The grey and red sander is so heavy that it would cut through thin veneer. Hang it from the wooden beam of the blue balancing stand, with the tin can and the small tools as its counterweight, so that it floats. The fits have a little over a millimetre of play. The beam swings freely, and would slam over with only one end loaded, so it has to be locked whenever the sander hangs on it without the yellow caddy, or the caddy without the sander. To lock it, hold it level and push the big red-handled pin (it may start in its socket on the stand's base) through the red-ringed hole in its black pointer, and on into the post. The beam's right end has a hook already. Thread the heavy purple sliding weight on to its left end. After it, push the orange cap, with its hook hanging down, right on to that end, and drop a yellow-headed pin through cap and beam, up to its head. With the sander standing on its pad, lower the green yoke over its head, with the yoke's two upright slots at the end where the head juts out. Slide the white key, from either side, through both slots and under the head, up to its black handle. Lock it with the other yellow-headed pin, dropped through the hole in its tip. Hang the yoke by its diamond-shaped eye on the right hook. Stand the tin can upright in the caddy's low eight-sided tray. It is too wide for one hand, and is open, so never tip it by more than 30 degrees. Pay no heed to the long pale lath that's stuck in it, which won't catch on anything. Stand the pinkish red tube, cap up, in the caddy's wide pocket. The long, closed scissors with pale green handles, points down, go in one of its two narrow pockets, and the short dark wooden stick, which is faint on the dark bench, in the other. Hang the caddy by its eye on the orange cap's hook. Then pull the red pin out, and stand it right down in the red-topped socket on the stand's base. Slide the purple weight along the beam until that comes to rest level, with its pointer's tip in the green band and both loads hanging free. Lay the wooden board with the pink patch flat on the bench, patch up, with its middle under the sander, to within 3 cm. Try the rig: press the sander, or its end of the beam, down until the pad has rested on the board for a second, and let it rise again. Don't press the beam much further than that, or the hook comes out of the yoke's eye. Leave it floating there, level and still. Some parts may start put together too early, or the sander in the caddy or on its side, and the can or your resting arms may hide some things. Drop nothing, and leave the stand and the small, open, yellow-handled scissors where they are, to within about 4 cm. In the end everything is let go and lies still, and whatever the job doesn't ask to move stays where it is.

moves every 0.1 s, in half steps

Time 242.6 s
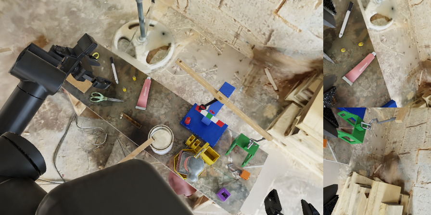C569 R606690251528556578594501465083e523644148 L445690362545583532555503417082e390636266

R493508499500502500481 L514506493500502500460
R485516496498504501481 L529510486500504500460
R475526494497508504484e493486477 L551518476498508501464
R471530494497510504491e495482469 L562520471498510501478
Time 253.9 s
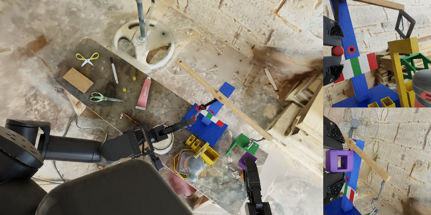C569 R566666272503519598522596481040e544628130 L531699313591513539480597515018e404642276

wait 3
L504500503
L505502506502498499490
L506502508
L505502506
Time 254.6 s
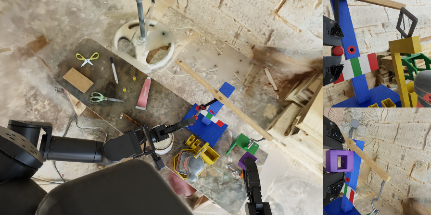C569 R566666272503519598522596481040e544628130 L532699314591512540481597515018e405643276

L506500508
L506502508
L506502508
L506502508
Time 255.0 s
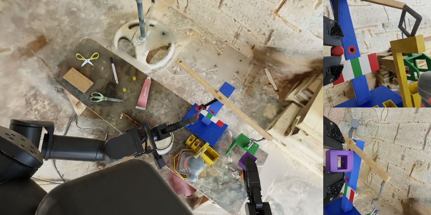C569 R566666272503519598522596481040e544628130 L533699315591512540481597515018e407643276

L508502507
L506502504
L504502500
L507502497
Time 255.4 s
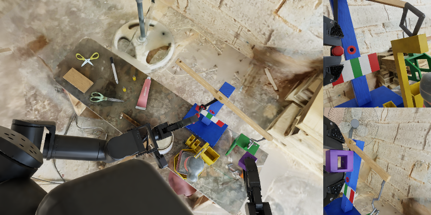C569 R566666272503519598522596481040e544628130 L534699316591512540481597515018e408643276

L508502494
L509504491
L509504491
L509502491
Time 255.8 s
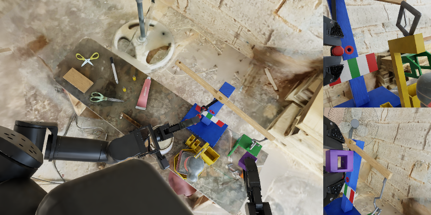C569 R566666272503519598522596481040e544628130 L536700315591512541481597515018e409644276

L509502491
L509502491
L509502491
L506502493
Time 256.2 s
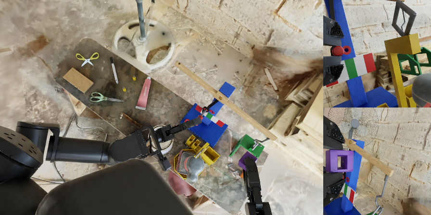C569 R566666272503519598522596481040e544628130 L537700314591512541481597515018e410645275

L507502492
L509502491
L511502490
L507502492
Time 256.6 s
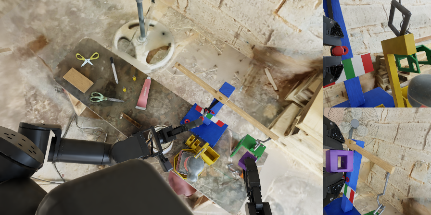C569 R566666272503519598522596481040e544628130 L539700313591512541481597515018e411645275

L507502492
L507502492
L509502491
L509502491
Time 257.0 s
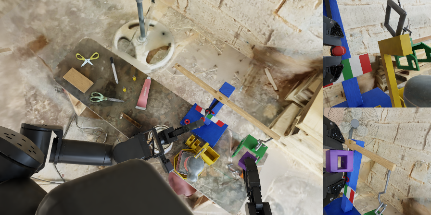C569 R566666272503519598522596481040e544628130 L540700312591512541481597515018e412646274

L509500491
L507500492
L509502491
L511502490
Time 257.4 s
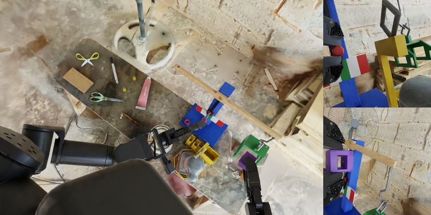C569 R566666272503519598522596481040e544628130 L541701311591512541481597515018e413646274

L509500491
L505500496
hold
hold
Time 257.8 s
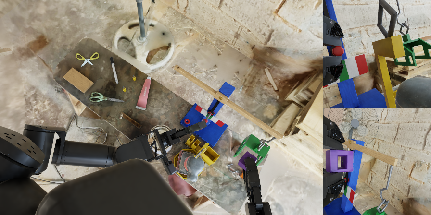C569 R566666272503519598522596481040e544628130 L542701310591512541481597515018e414647274

hold
hold
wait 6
L503500501
L505500506
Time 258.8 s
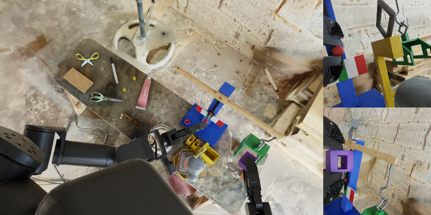C569 R566666272503519598522596481040e544628130 L543701310591512540481597515018e414647274

L503500507
L502500510
L502500510
L502500510
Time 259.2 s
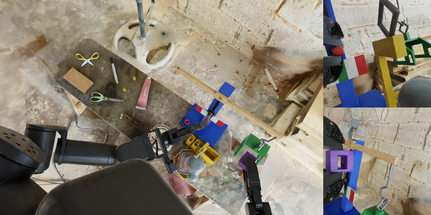C569 R566666272503519598522596481040e544628130 L543701311591512540480597516018e415647274

L502500510
L505500511
L505500511
L507500510
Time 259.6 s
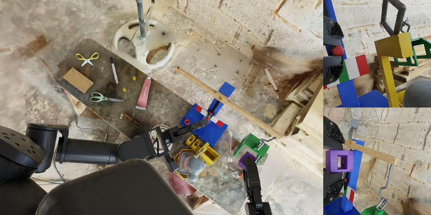C569 R566666272503519598522596481040e544628130 L544701313591512540480597516018e416647275

L507500510
L507500510
L504500509
L504500509
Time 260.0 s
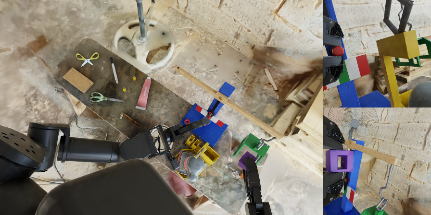C569 R566666272503519598522596481040e544628130 L545701314591512540480597516018e417647275

L504500509
L505500511
L504500509
L504500509
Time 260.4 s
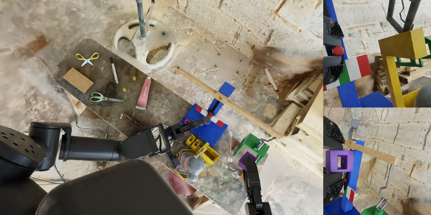C569 R566666272503519598522596481040e544628130 L546701316591512540481597516018e418647276

L505500511
L507500510
L503500507
hold
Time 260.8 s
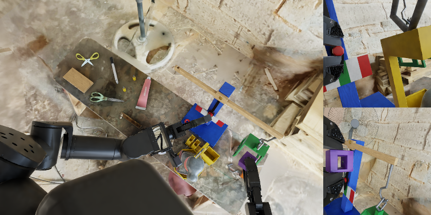C569 R566666272503519598522596481040e544628130 L547701317591512540481597516018e419647277

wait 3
L499500503500498500515
L501500502500498500515
L498500501500500500513
L495502504500500500506
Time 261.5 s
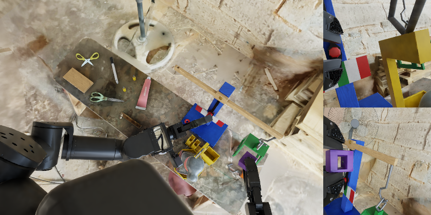C569 R566666272503519598522596481040e544628130 L548700316591512540481597515030e419647276

L495502504
L496502506
L496502506
L496500506
L479498497
L462496489
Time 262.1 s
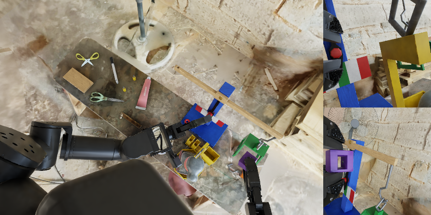C569 R566666272503519598522596481040e544628130 L546700316591511540481597515032e417647276

L439498487496496502500
L428494487493494499500
L449498495494496501500
L460502514484490499500
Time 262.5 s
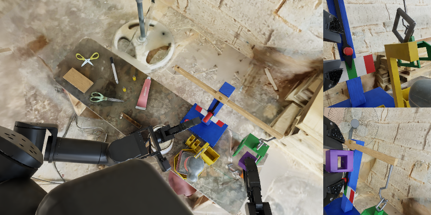C569 R566666272503519598522596481040e544628130 L536699314590513542481598509032e408644275

L459496535473484495500
R487496510503498501490 L449496542469482495500
R473490522504498503490 L447496542467482496500
R454486535504498505490 L453498535471484496500
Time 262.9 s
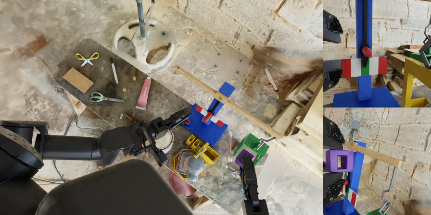C569 R562665275503518598522596482040e543630131 L528698321585520549486598485032e402641275

R445484543505498506490 L460498532476484496500
R445484543505498506490 L466500527479486497500
R446488545504498505490 L466500527480488496500
R443490549504498505490 L464504528480488496500
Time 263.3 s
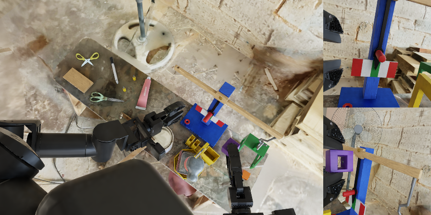C569 R552663283501515599519597485040e538636137 L522698326581525553492595469032e398639275

R440492550503496505490 L463506529481486493500
R462498533 L474504519489490496500
R464498532504498503490e473522528 L474508519489490496500
R453502542e467528538 L469512523486486493500
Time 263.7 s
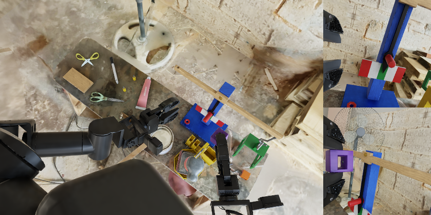C569 R545662290500513599517598487040e534640142 L518698330579526555498592460032e396638274

R438500551503498505490 L463514530483482492500
R461500534 L474512519489488496500
R462500533 L475512518491488495500
R456502543501498502490e495520537 L469518523488484493500
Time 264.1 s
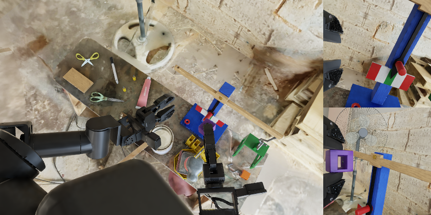C569 R535662299499512599515598488040e528645150 L512700335574528561508587451032e395638272

R438496551503496505490e497522546 L463524529485482492500
R461500534 L474516519491488495500
R458500533502496504490 L474516519491488495500e498506481
R453502542502498504490 L468518522488484493500
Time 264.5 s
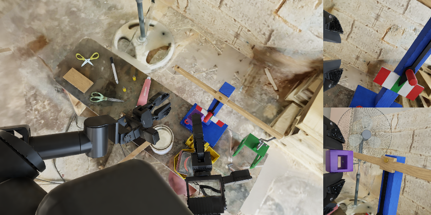C569 R528662305498511599513599489040e527648156 L509702338571528565516583446032e395639270

R438498551504498505490e497518550 L462524527483482492500
R460500532e520512533 L474516519489488496500
R458502533 L474514519491488495500
R451502543501496502490 L468518522487484491500
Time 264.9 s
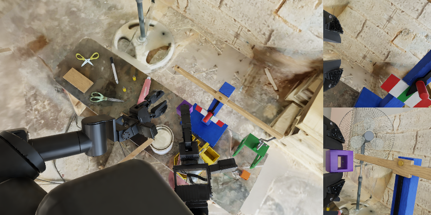C569 R519662313498509600512599491040e527651163 L504705342566530568526576441032e395639267

R438498551503496505490e495514555 L462522527485482492500
R460500532e516510539 L474516519491488495500
R455500532 L474516519491488495500
R449502542501496502490 L468520522488484493500
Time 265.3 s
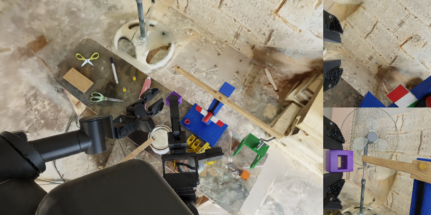C569 R509662322496508600509599492040e526653173 L498709347561533572538568437032e396640265

R438498551504496505490e490508560 L462522527485482492500
R461500534e513506542 L473514517491488495500
R461500536503496501490 L473514517491488495500
R454500548 L470520521485484492500
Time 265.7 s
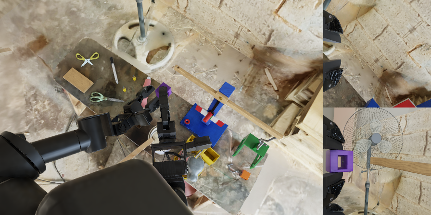C569 R501662331495506600507600494040e526654183 L493711351556536575548560436032e397641264

R445498557502496504490 L462524527485482492500
R465498534e525500554 L475514516491488495500
R491500542503496501490e541496560 L472516515489488496500
R503500563505496502490 L467520520485484492500
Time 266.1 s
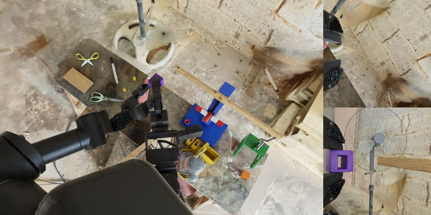C569 R496662340493505600502600495040e529653195 L489714355550539577557552436032e398642262

R507494576505496502490 L462522527484482490500
R520494570505496502490 L460524528484480490500
R532494564506496499490 L459524530482480491500
R534496555 L464520526485482492500
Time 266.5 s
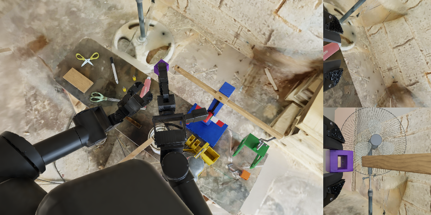C569 R501662353491501600499600499040e537650209 L482718360543544578569539439032e400644261

R527496543502498499490 L458520533484480490500e515510491
R520496533503498501490 L453528535478476486500
R509498520 L447528542475472485500
R502498508 L448526544478472486500
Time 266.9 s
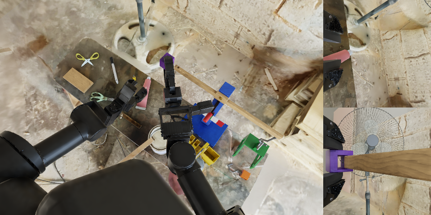C569 R505662359491500600498600500040e541647216 L473723367535552577582523447032e403646260

R496498502 L451524541480474485500
Re518490511 L456524534481476487500
Re522490514 L466516527485482492500
R496494502 L473512522488486493500
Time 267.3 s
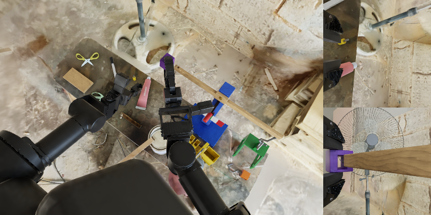C569 R505662359491501600498600499040e543645217 L466727373529559575590509458032e406647262

R494494501 L475512518490488493500
L478512515491490495500
L484510512492492497500
Re518490511 L485508511494494496500
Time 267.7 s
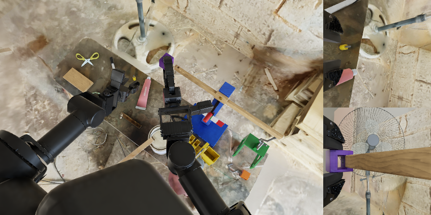C569 R504662359491500600498600499040e544645217 L463729375527562574593504463032e408647263

Re519490513 L488506508496494497500
R498496501 L487506506496494500500
L489506505495496498500
L486506509496496497500
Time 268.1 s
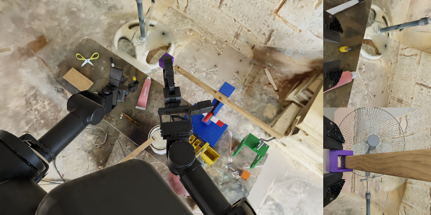C569 R504662359490500600499600500040e546644219 L462730377526564573594501466032e409647264

L486506507497496499500
Re512492507 L489504505497496499500
Re512492507 L495504503
L496504500
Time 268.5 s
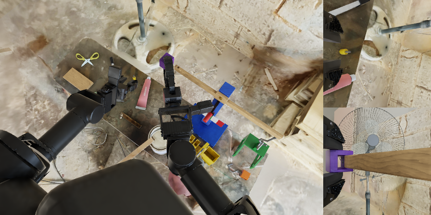C569 R504662359490500600499600500040e547643220 L461731378525564573595500468032e409648265

L496502500
L496502500
L496502500
L496502500
L496502500
L496502500
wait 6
R505498497
R511498495
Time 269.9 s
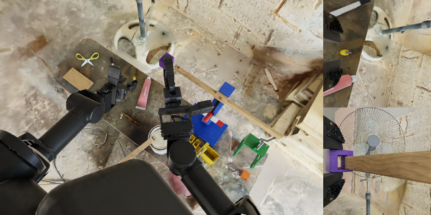C569 R505661358490500600499600500040e548643220 L460731378525564572595500468032e409647265

R513500494502498499490
R513500494
R513500494
R507498497
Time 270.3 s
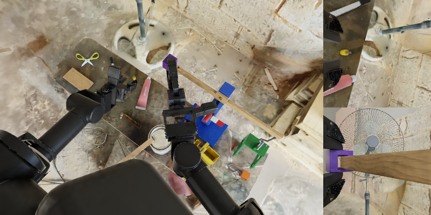C569 R507661357489499599499600501040e551643218 L460731378525564572595500468032e409647265

R505498496
R506500493e516494501
R509502491e518492500
R508500494
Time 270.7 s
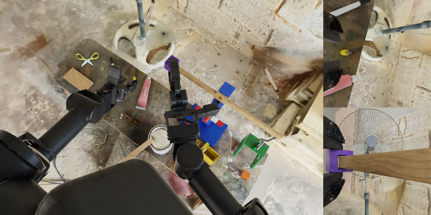C569 R509661356489499599499600501040e553642218 L460731378525564572595500468032e409647265

R506498493
R507500492
R509500491
R510500493
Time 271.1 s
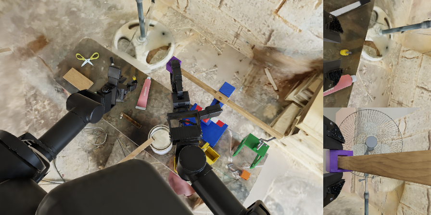C569 R511661354489499599499600501040e555642216 L460731378525564572595500468032e409647265

R510500493
R511500490
R512500492
R510500493e514494498
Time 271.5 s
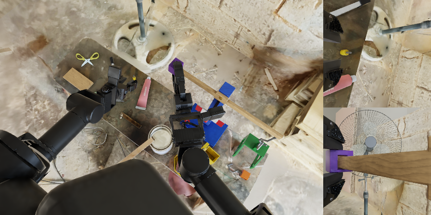C569 R513661353489499599499600501040e557642215 L460731378525564572595500468032e409647265

R512500492e516494497
R510498493
R512498492
R512500492
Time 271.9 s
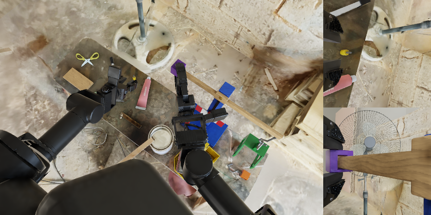C569 R515661351489499599499600501040e560641214 L460731378525564572595500468032e409647265

R510498493
R512498492
R514498491
R512498492
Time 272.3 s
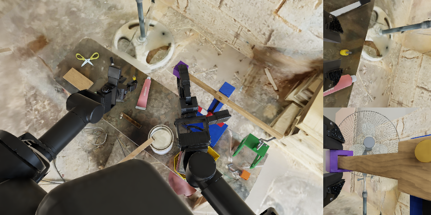C569 R517661350489499599499600501040e561641212 L460731378525564572595500468032e409647265

R512498492
R512498492
R512498492
R512498492
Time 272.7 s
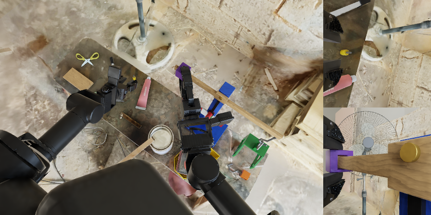C569 R519662348489499599499600501040e563641210 L460731378525564572595500468032e409647265

R512498492
R512498492
R512498492
R512498492
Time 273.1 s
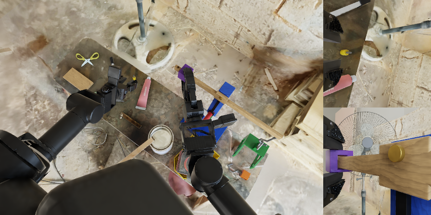C569 R521662347489499599499600501040e565641209 L460731378525564572595500468032e409647265

R512498492
R512498492
R512498492
R512498492
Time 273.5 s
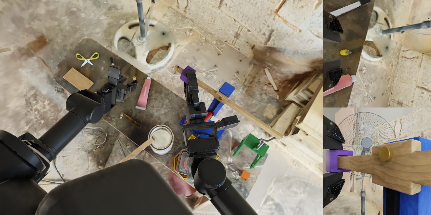C569 R523662345489499599499600500040e566641207 L460731378525564572595500468032e409647265

R512498492
R512498492
R512498492
R512498492
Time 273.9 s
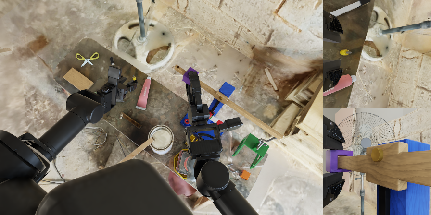C569 R525662343489499599499600500040e568640205 L460731378525564572595500468032e409647265

R514498491
R512498492
R513498494
R512498492
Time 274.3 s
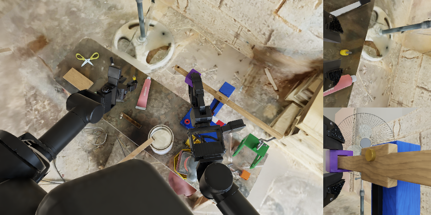C569 R527662342489499599499600500040e569640204 L460731378525564572595500468032e409647265

R512498492
R512498492
R514498491
R513498494
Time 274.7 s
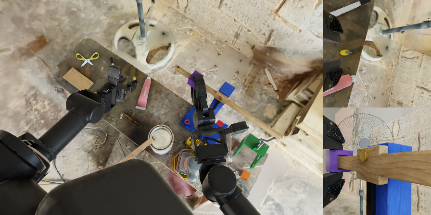C569 R529662340489499599499600501040e571639201 L460731378525564572595500468032e409647265

R513498494
R514498491
R513498494
R507498497
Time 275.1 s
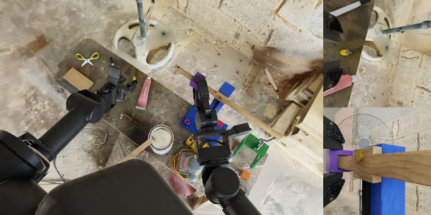C569 R531662339489499599499600501040e572639200 L460731378525564572595500468032e409647265

R504498500
R504498500
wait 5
R503498501501500502517
R503498501501500502517
R503498501500502500515
